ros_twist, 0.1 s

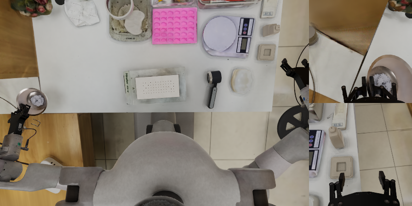R 318 -519 111, 71 -3 -71, -4 -100 0, 70. L 157 590 161, 70 22 -68, 41 -90 14, 7. Camera 304 -2 863, -19 5 -98, -2 -100 -5

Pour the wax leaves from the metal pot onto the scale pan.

right_twist: {linear: {x: 0.000, y: 0.000, z: 0.000}, angular: {x: 0.00, y: 0.00, z: 0.00}}
right_gripper: {position: 0.071}
left_twist: {linear: {x: 0.161, y: -0.255, z: 0.015}, angular: {x: -0.02, y: 0.10, z: -0.87}}
left_gripper: {position: 0.000}
